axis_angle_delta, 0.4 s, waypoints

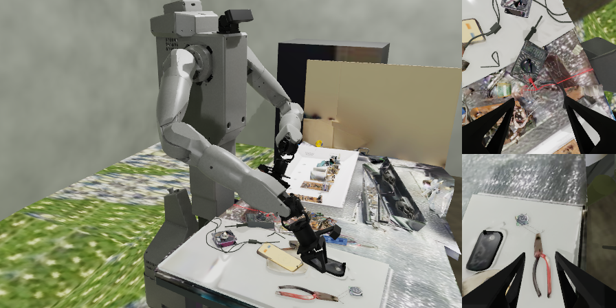R 755 -448 132, 53 13 -84, 25 -97 1, 51. L 355 -55 122, -16 -40 -90, -93 37 0, 85. Base. Head 0 68. Camera 1115 -1491 888, -53 78 -34, 83 56 0

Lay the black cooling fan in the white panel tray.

right position: -1.1 0.6 -0.8; rotation: 0.08 0.97 0.23 1.7; gripper: 5.2
left position: -1.0 -13.9 0.0; rotation: 0.07 0.00 -1.00 6.7; gripper: 8.6
base: 0.0 0.0 0.0
